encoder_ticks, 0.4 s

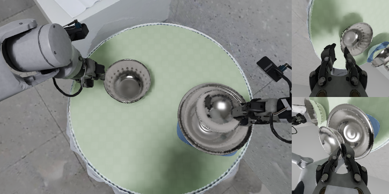R joints 18 -31 -4 -89 46 23 72, 448 -185 145, 3 65 -76, 5 -76 -65, 4. L joints 135 45 -142 -97 -62 44 -40, 488 200 124, 26 -18 -95, 25 -94 25, 23. Camera 242 11 715, 34 7 -94, 20 -98 0
2258,1698,2002,1040,2567,2314,2871,4,3584,2557,433,946,1339,2553,1588,23

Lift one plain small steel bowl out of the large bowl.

2263,1681,2021,945,2604,2398,2799,0,3584,2557,433,946,1339,2553,1588,22
